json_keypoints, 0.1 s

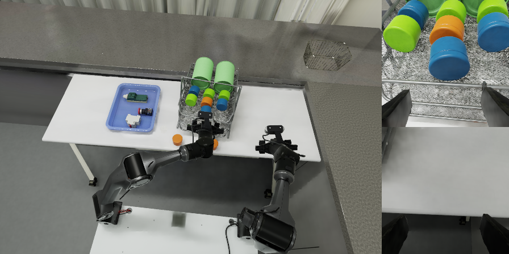R 302 -374 202, 63 -11 -77, 3 -99 17, 73. L 387 -82 202, 86 1 -51, -1 -100 -4, 73. Camera -142 -44 1011, 52 3 -85, 9 -100 2
{"right": {"points": [226.4, -360.8, 294.5, 300.3, -328.1, 194.5, 303.4, -419.3, 209.8]}, "left": {"points": [284.0, -83.5, 263.6, 386.6, -129.1, 200.4, 387.6, -35.6, 203.8]}}

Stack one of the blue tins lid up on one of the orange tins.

{"right": {"points": [226.3, -360.8, 294.5, 300.4, -327.7, 194.5, 303.6, -419.8, 210.0]}, "left": {"points": [294.0, -83.8, 271.1, 399.8, -131.8, 215.3, 400.5, -37.8, 215.0]}}
